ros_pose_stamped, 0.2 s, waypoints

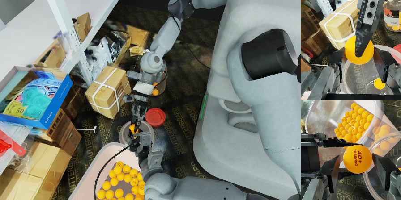R 315 265 296, 0 79 -61, 57 -50 -65, 48. L 313 269 293, 61 -71 -35, -79 -54 -29, 37. Camera 129 578 1023, 19 -54 -82, -94 -33 0
right_pose: {position: {x: 0.3147, y: 0.2648, z: 0.2965}, orientation: {x: -0.856, y: -0.269, z: -0.133, w: 0.421}}
right_gripper: {position: 0.0483}
left_pose: {position: {x: 0.3125, y: 0.2692, z: 0.2928}, orientation: {x: 0.684, y: -0.455, z: 0.549, w: 0.153}}
left_gripper: {position: 0.0373}

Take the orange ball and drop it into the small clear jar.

right_pose: {position: {x: 0.3142, y: 0.2655, z: 0.2938}, orientation: {x: -0.857, y: -0.270, z: -0.132, w: 0.418}}
right_gripper: {position: 0.0326}
left_pose: {position: {x: 0.3125, y: 0.2692, z: 0.2926}, orientation: {x: 0.686, y: -0.453, z: 0.548, w: 0.155}}
left_gripper: {position: 0.0336}
